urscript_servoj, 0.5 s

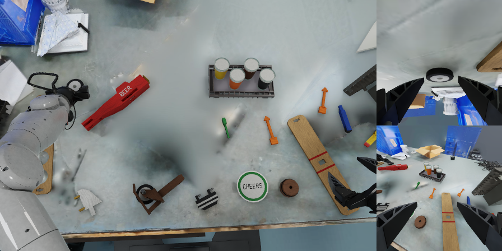R joints 11 56 -6 -129 54 31 48, 261 -410 245, 75 30 -58, 39 -92 3, 89. L joints 173 58 -108 -57 34 2 3, 648 398 25, 70 3 -71, -5 100 0, 85. Camera 120 6 1026, 34 -2 -94, -5 -100 0
servoj([0.1991, 0.9773, -0.1105, -2.2584, 0.9484, 0.5480, 0.8335]) # right
rq_move(2) # right
servoj([3.0245, 1.0083, -1.8839, -0.9969, 0.5937, 0.0282, 0.0498]) # left
rq_move(14) # left

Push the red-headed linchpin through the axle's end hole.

servoj([3.0944, 1.0739, -1.8415, -0.8804, 0.5120, 0.0105, 0.1030]) # left
rq_move(11) # left
